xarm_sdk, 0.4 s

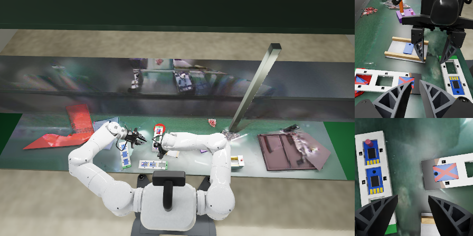R 374 104 80, 5 36 -93, 98 -19 -2, 44. L 422 213 154, -1 -74 -68, -100 1 1, 21. Camera -96 -41 1377, 51 2 -86, 3 -100 -1
right.set_servo_cartesian([374.4, 103.6, 79.5, -178.9, -21.1, 78.7])
right.set_gripper_position(413)
left.set_servo_cartesian([422.3, 213.1, 154.4, 179.5, -47.4, -89.9])
left.set_gripper_position(199)

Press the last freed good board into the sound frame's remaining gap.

right.set_servo_cartesian([431.7, 11.0, 72.9, -179.5, -7.3, 76.6])
right.set_gripper_position(412)
left.set_servo_cartesian([422.3, 213.2, 154.3, 179.4, -47.3, -89.9])
left.set_gripper_position(203)
